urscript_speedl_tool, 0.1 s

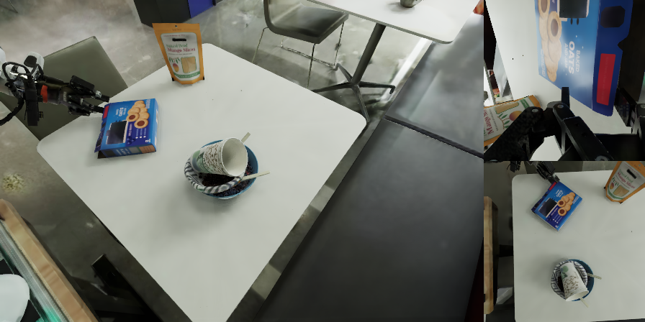R -442 518 572, 84 53 13, -53 85 -8, 51. Camera 568, 0 83 56, 100 1 0

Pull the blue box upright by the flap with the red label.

speedl(in_tool([0.000, 0.000, 0.000, 0.00, 0.00, 0.00]), a=5)
rq_move(111)
